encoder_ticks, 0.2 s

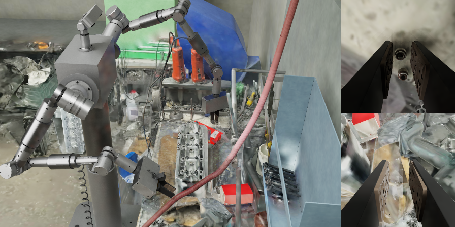R joints 61 -105 -69 -132 32 54 -10, 372 -437 157, 78 2 -62, 0 -100 -2, 19. L joints -31 86 83 -85 -30 -34 69, 539 259 21, 0 0 -100, 84 55 0, 18. Camera 487 -1560 1301, -9 82 -56, 99 10 0
2737,858,1266,542,2414,2657,1937,19,1697,3026,2996,1077,1711,1660,2836,18

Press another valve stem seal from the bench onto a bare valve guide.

2737,858,1266,542,2414,2657,1937,19,1701,3027,2995,1079,1710,1663,2837,19
